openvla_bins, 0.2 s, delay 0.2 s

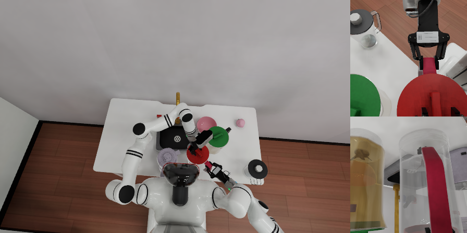R 197 285 1075, -63 -49 61, -74 61 -27, 26. L 128 200 1067, 26 65 71, -75 60 -28, 40. Camera 1345, 0 -42 -91

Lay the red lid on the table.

128 128 128 128 128 128 0 129 130 131 128 128 128 143
